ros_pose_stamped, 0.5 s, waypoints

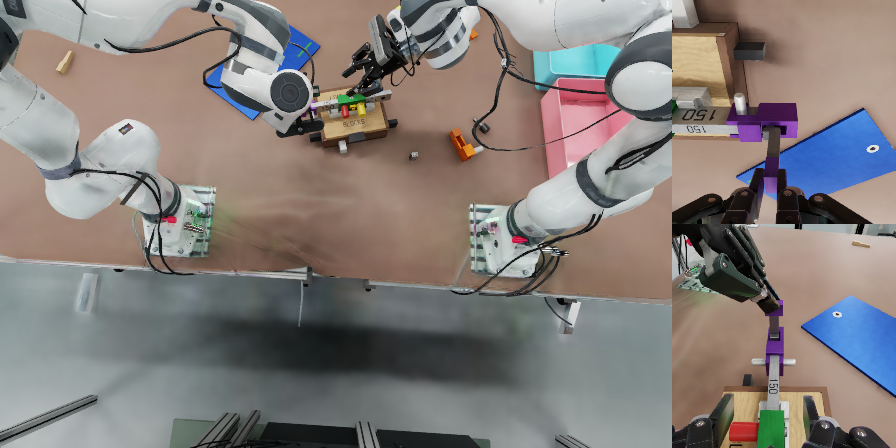R 346 6 202, -19 76 -62, 97 24 0, 57. L 299 152 202, 52 10 -85, -25 97 -4, 12. Camera -246 9 1035, 22 1 -98, 6 -100 0
right_pose: {position: {x: 0.3457, y: 0.0059, z: 0.2021}, orientation: {x: -0.553, y: -0.710, z: -0.268, w: 0.343}}
right_gripper: {position: 0.0568}
left_pose: {position: {x: 0.2986, y: 0.1515, z: 0.2024}, orientation: {x: -0.128, y: 0.953, z: 0.016, w: 0.274}}
left_gripper: {position: 0.0117}

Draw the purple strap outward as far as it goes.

right_gripper: {position: 0.0563}
left_pose: {position: {x: 0.2988, y: 0.1528, z: 0.1931}, orientation: {x: -0.129, y: 0.953, z: 0.020, w: 0.275}}
left_gripper: {position: 0.0000}
